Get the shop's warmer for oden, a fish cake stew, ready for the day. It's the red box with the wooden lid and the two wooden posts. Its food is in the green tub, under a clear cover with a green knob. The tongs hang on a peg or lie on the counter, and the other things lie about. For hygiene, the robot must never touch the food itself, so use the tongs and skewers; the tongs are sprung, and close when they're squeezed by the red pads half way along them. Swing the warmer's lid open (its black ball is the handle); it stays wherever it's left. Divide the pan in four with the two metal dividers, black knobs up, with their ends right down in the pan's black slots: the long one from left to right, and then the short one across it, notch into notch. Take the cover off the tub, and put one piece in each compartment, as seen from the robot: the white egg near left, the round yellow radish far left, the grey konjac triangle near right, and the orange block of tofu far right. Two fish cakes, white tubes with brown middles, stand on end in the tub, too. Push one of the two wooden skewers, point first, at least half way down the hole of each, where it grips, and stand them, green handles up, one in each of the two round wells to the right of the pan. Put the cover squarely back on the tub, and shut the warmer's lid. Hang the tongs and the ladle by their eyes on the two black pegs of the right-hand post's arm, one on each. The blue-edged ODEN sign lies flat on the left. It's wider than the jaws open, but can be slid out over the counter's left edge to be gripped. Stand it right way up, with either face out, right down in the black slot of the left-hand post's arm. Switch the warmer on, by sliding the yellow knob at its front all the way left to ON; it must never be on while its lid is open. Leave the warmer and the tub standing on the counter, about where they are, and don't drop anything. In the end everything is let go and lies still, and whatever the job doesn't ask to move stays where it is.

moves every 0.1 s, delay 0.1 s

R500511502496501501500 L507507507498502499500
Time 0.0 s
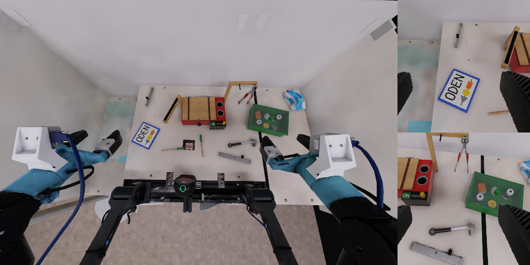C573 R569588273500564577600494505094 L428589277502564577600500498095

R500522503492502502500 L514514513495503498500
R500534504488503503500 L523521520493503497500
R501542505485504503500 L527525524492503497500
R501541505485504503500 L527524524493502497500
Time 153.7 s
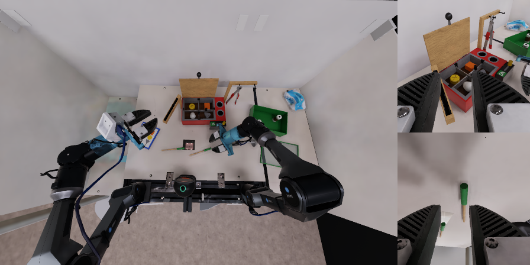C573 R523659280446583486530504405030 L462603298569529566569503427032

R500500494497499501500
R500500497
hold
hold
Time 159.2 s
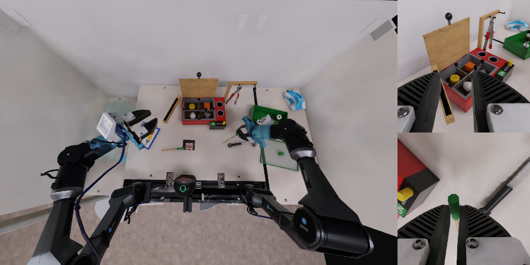C573 R560645295468591526562541433009 L462603298569529566569503427032

R535474517515494490492
R536473518515494490492
R538471520516494488492
R536472519516495489492
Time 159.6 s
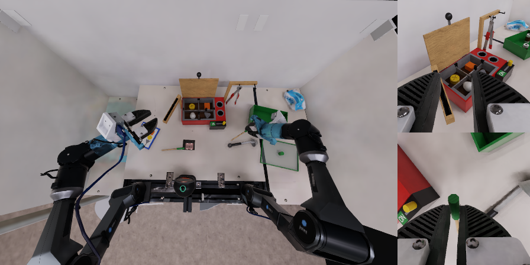C573 R570639298474590535570543443009 L462603298569529566569503427032

R537470520516495488492
R539469521517495487492
R536470520516495488492
R537469520516495488492
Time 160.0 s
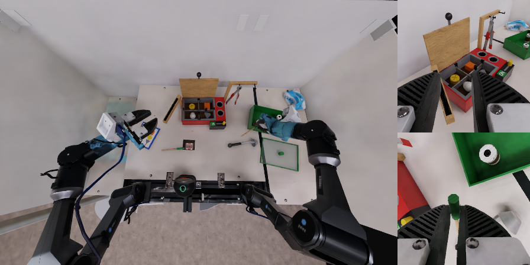C573 R581634302482587546578541453009 L462603298569529566569503427032

R538468521517495487492
R534469519515496488492
R536471520515496487492
R539473521516496485492
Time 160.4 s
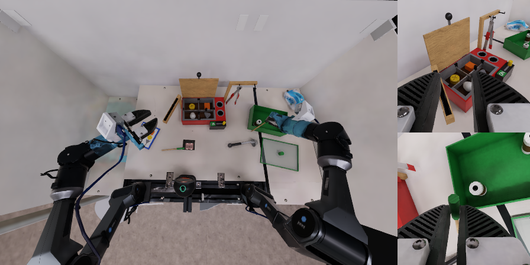C573 R590629306488583555584538462009 L462603298569529566569503427032

R535477520514496487492
R538479521514496486492
R541481522514496485492
R536482519512497486492
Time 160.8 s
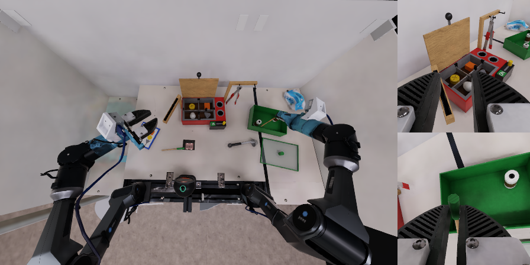C573 R602626311496575566591530472009 L462603298569529566569503427032

R538482520512498484492
R540482521513497482492
R534483518511498485492
R533483517511498485492
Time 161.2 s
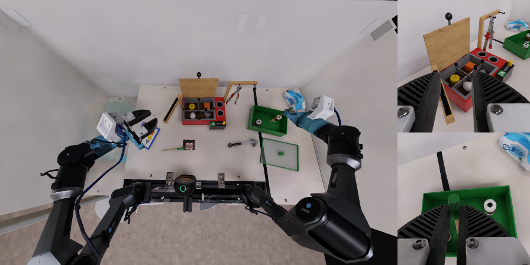C573 R612624316504568573596517478009 L462603298569529566569503427032

R530484516510498485492
R524485513508499487492
R520487510507499489492
R517488508506499490492
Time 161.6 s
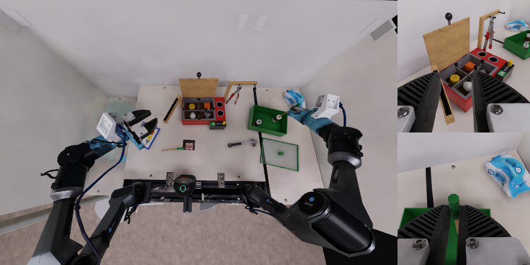C573 R619623320510562578598507482009 L462603298569529566569503427032

R513496506505500493492
R509501504503501496492
R506503502502501498492
R505500502
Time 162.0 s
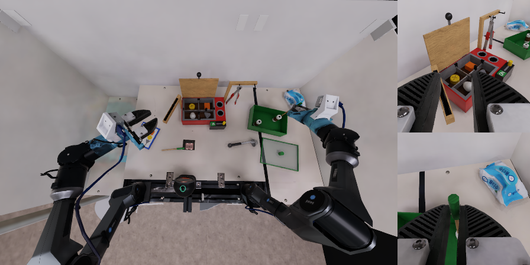C573 R621625320513560579598502483009 L462603298569529566569503427032

R504498502
R505499503
R505500503
R505501503
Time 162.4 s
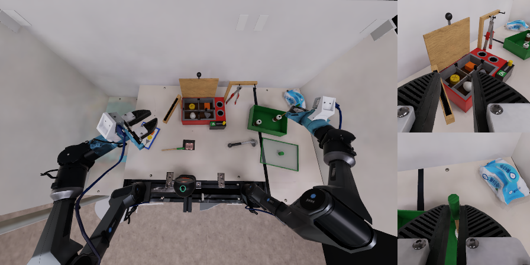C573 R621627321512559579599502483009 L462603298569529566569503427032

R504499502
R504496502
R504494502
R504493503
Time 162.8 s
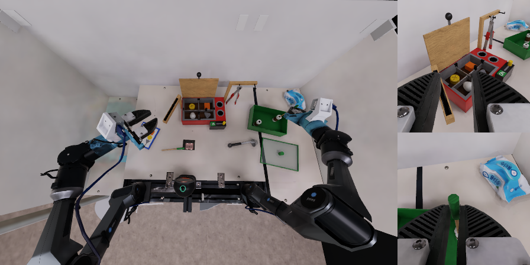C573 R621629320513559579599502483009 L462603298569529566569503427032

R504493503
R504493502
R504492502
R504493502
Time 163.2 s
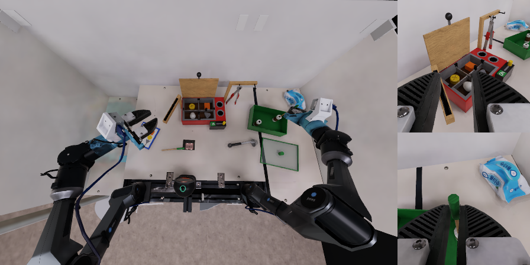C573 R621629321513559580598502483009 L462603298569529566569503427032

R503494502
R503494502
R502495501
R501497501
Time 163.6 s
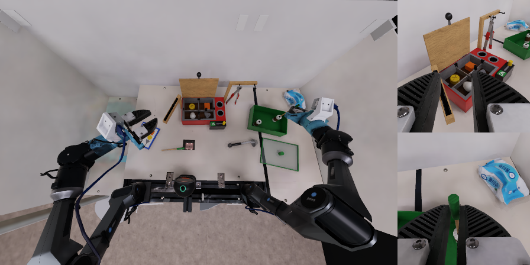C573 R622627321514558580598501482009 L462603298569529566569503427032

hold
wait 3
R500502500
R499505500
R499506500
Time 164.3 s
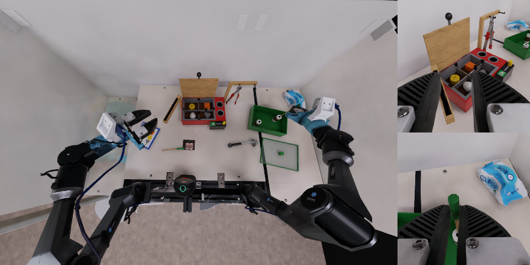C573 R622627321514558581598501482009 L462603298569529566569503427032

R499508500
R499510499
R498511499
R498511498
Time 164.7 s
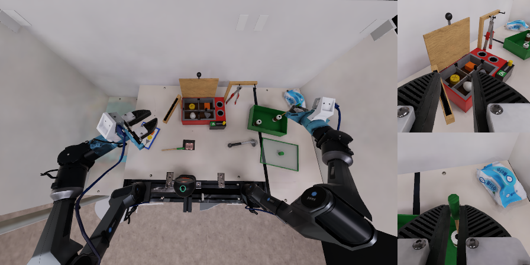C573 R623627322514557581598501482009 L462603298569529566569503427032

R498510498
R497511498
R498512498
R498511498
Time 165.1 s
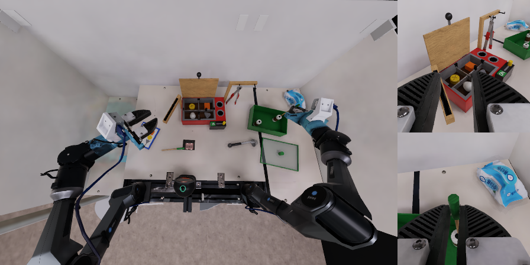C573 R622629322514557581598501482009 L462603298569529566569503427032

R498509499
R497507499
R497507498
R497507498
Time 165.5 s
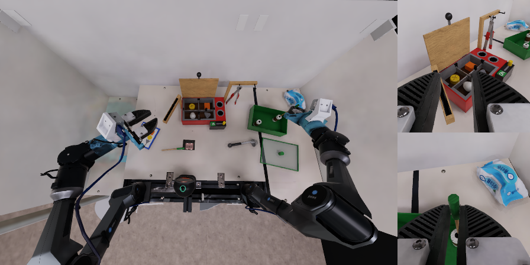C573 R623629322514557581598501482009 L462603298569529566569503427032

R497507498
R498505499
R499503500
hold
